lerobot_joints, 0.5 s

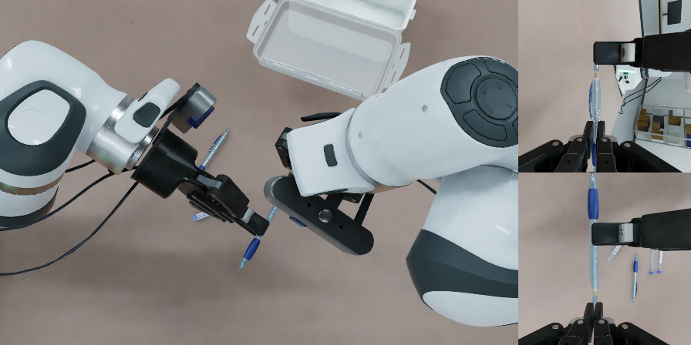R joints 62 -1 -4 -146 -7 169 -87, 296 -61 170, 26 33 -91, 42 81 41, 5. L joints 28 66 -77 -142 -20 172 21, 229 -6 160, -42 -81 -41, -25 -33 91, 8. Camera 0 -3 799, 43 -1 -90, 0 -100 1
{"right_j1.pos": 62.3, "right_j2.pos": -1.2, "right_j3.pos": -4.3, "right_j4.pos": -146.3, "right_j5.pos": -7.2, "right_j6.pos": 169.2, "right_j7.pos": -87.0, "right_grip.pos": 5, "left_j1.pos": 28.4, "left_j2.pos": 65.9, "left_j3.pos": -77.4, "left_j4.pos": -141.6, "left_j5.pos": -19.8, "left_j6.pos": 171.5, "left_j7.pos": 20.7, "left_grip.pos": 9}

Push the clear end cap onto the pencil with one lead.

{"right_j1.pos": 62.3, "right_j2.pos": -1.1, "right_j3.pos": -3.7, "right_j4.pos": -146.2, "right_j5.pos": -8.3, "right_j6.pos": 169.1, "right_j7.pos": -85.4, "right_grip.pos": 0, "left_j1.pos": 28.4, "left_j2.pos": 65.9, "left_j3.pos": -77.4, "left_j4.pos": -141.6, "left_j5.pos": -19.8, "left_j6.pos": 171.4, "left_j7.pos": 20.7, "left_grip.pos": 6}
